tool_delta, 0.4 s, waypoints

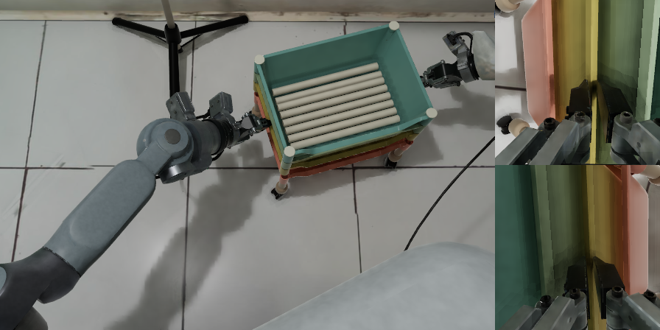R 341 983 474, -75 66 0, 65 73 19, 7. L 46 981 389, 63 67 40, 65 -73 19, 8. Camera 1197, 0 96 29, 100 0 0

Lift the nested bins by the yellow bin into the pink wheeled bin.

R499505508502500500493 L494496509499499500492
